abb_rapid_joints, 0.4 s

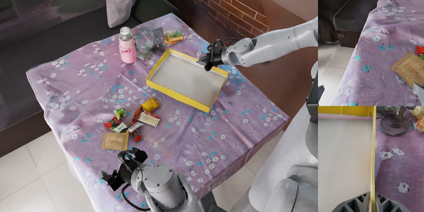R joints -37 -6 -3 -93 86 -2 -10, 471 -449 91, 79 -2 -61, 3 -100 8, 3. L joints 96 -55 -82 -127 -51 53 29, 460 205 183, 81 -9 -57, -14 -99 -3, 83. Camera 170 431 959, 30 -51 -80, -85 -52 2
T_ROB_R: MoveAbsJ [-37.0,-6.0,-3.2,-92.5,86.1,-1.8,-9.6], vmax, fine, tool0;
T_ROB_R: g_MoveTo 2.6;
T_ROB_L: MoveAbsJ [96.2,-54.8,-82.4,-126.8,-51.3,52.7,29.2], vmax, fine, tool0;
T_ROB_L: g_MoveTo 82.6;

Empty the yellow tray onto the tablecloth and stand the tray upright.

T_ROB_R: MoveAbsJ [-41.7,-12.5,-4.9,-80.8,93.0,-8.4,-5.3], vmax, fine, tool0;
T_ROB_R: g_MoveTo 0.0;
